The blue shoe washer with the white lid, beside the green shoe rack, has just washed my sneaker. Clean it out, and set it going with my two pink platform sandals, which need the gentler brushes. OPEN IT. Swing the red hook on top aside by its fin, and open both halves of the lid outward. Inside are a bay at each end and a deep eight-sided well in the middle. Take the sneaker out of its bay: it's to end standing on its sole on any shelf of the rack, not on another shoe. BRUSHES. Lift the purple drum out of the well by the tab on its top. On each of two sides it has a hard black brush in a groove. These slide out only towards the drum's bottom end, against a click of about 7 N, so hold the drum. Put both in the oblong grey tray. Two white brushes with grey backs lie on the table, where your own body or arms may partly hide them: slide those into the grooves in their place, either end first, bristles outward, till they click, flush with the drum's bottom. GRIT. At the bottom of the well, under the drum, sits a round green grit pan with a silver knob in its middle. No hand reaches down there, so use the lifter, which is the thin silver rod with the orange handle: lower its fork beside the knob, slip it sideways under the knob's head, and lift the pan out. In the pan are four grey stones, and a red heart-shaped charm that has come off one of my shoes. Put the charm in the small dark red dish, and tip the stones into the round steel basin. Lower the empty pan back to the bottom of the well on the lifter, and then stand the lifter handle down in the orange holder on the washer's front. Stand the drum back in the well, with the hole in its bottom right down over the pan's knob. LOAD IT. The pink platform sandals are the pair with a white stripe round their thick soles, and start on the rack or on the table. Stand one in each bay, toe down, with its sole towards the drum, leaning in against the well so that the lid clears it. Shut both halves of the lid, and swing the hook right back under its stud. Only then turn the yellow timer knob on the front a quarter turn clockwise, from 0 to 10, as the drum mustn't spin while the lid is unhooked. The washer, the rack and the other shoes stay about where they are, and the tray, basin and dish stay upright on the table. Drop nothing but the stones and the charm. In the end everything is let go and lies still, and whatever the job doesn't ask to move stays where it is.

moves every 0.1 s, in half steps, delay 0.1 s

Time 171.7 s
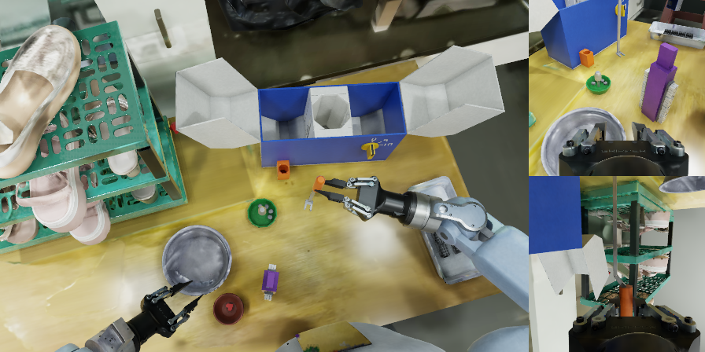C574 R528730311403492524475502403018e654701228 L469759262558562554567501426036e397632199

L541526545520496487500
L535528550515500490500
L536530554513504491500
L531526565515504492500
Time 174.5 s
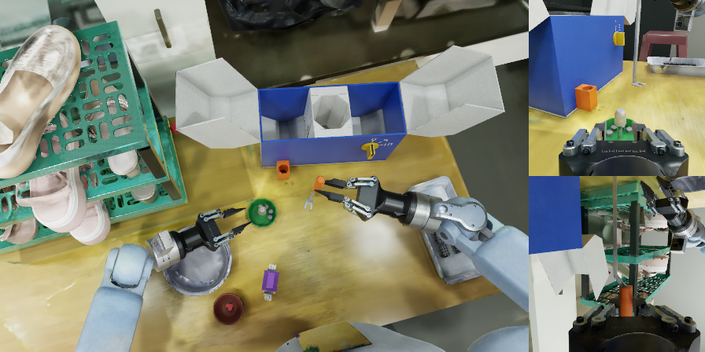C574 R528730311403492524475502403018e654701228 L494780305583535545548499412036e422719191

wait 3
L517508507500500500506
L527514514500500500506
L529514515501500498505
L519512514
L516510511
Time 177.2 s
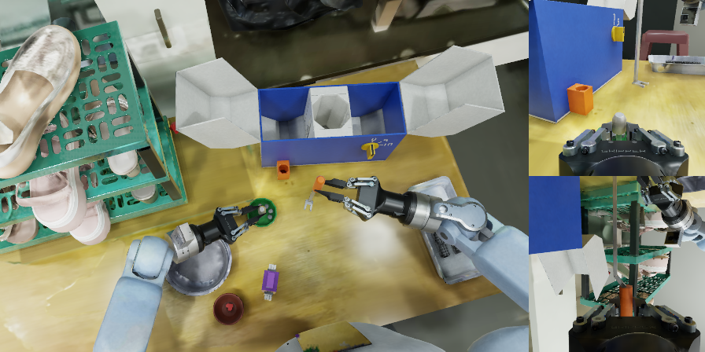C574 R528730311403492524475502403018e654701228 L503783308583534544548498412020e424722193

L448408464504496501490
L447418455504494501490
L446454449505488504490
L445478452508480507490
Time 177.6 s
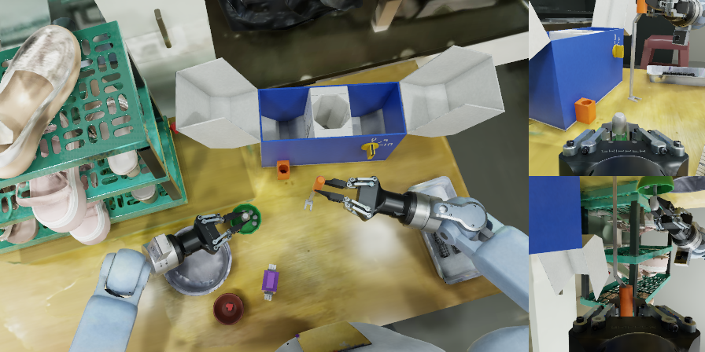C574 R528730311403492524475502403018e654701228 L490768301579535551553502415020e416711181

L453492448507480506490e491450416
L453496448507482506490e496450424
L448498451507480506490
L446502449507480506490
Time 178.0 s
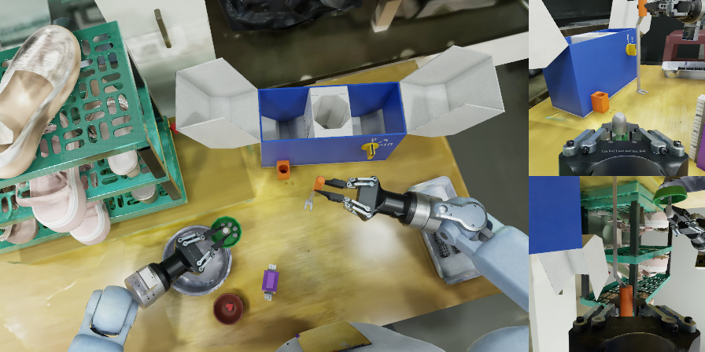C574 R528730311403492524475502403018e654701228 L479767292568535564565510425020e414701167

L472500467503488503490
L470502468503488503490
L453496463508482507490
L444504450506480508490
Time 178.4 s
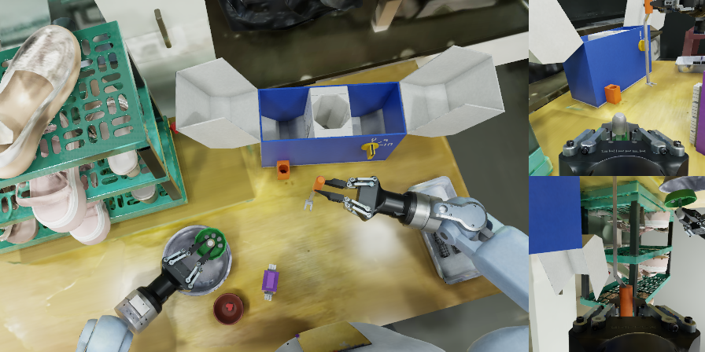C574 R528730311403492524475502403018e654701228 L470768286558534574574516434020e414693159

L464526460511490512490e525492459
L478550475515500519490e540534470
L486536490533514545490
L492510500550528569490
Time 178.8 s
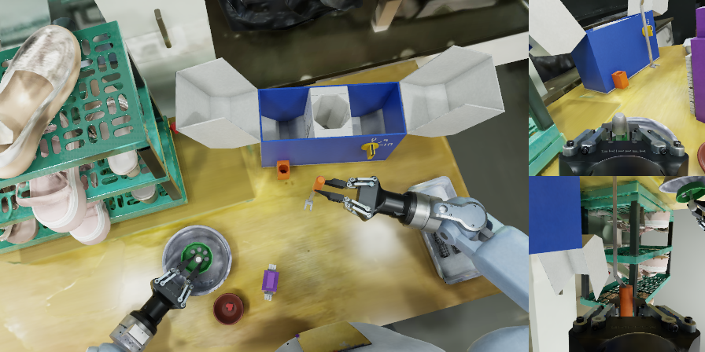C574 R528730311403492524475502403018e654701228 L465775279553534578566540437020e418692152

L494492507554532570490
L494494505550530569490
L494494505550528569490
L499492504551530567490e498498499
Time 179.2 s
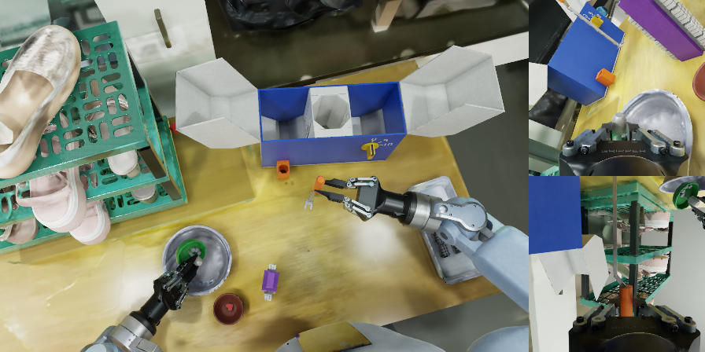C574 R528730311403492524475502403018e654701228 L465776279554533577515587453020e423696149

L499492504551530567490e481486509
L502496501549532569490
L504496499546530564490
L504494501546530562490
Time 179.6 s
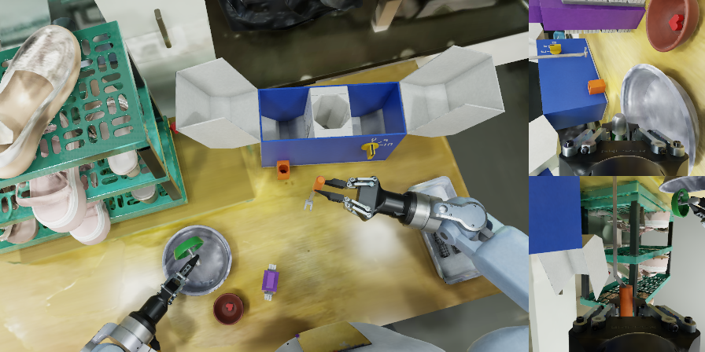C574 R528730311403492524475502403018e654701228 L464776279555532577460591490020e422695150

L504494501525518535490
L502496501505504506490
L500498500475484463490
L500498500450468429490
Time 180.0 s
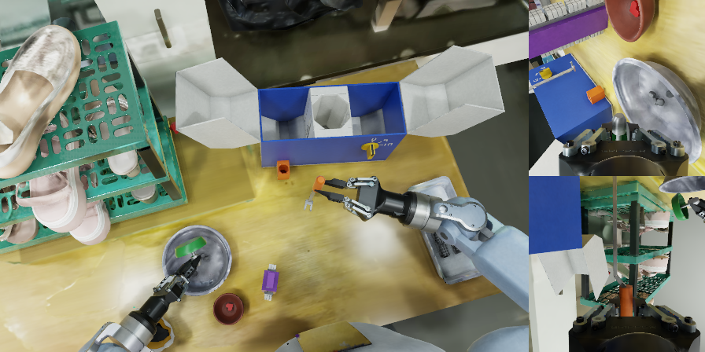C574 R528730311403492524475502403018e654701228 L465775279556532577457590494020e421695150

L498500501444464421490
L499498502444464421490
L500498500444466421490e478482512
L501498498444466421490e458468523
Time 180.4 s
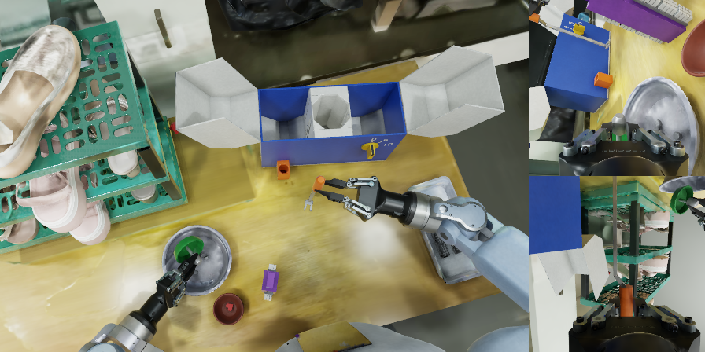C574 R528730311403492524475502403018e654701228 L464774280553531579521585452020e422696150

L504504495439466417490
L508504494438464413490
L511476499453474432490
L515454500466484454490
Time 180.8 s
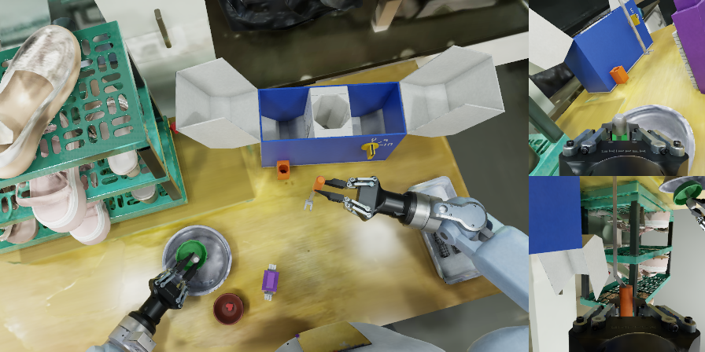C574 R528730311403492524475502403018e654701228 L464773280551533579570537439020e416691154

L536462519482504478490
L559480534489520486490e494532534
L561484547491522489490
L556486552490518491490
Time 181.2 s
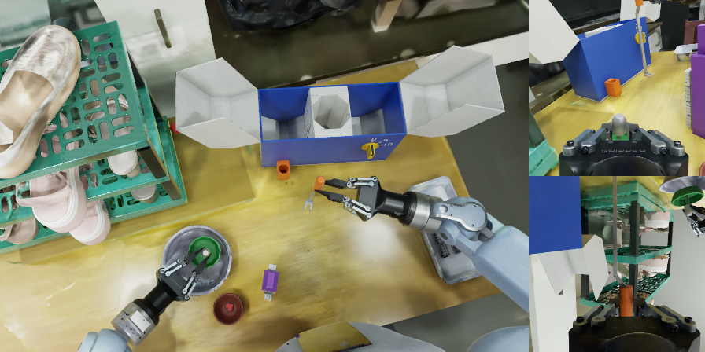C574 R528730311403492524475502403018e654701228 L473769285562536570568520429020e413693160

L556488550491518489490
L559490549491520489490
L535494536495512494490
L535492537496512493490
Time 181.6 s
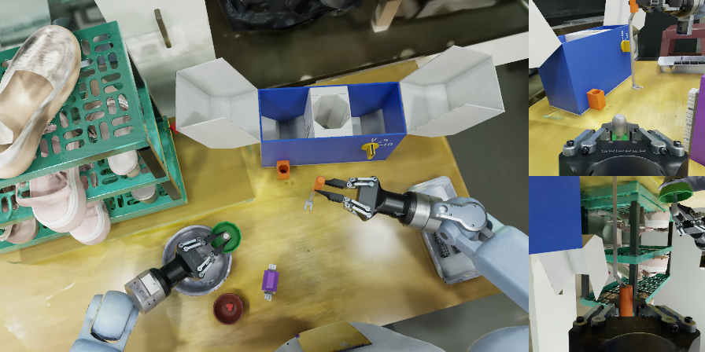C574 R528730311403492524475502403018e654701228 L484767294572536560560511421020e414704171

L550500536488518490490
L558494551491520489490
L533494535495512494490e519542547
L528514531497506497490
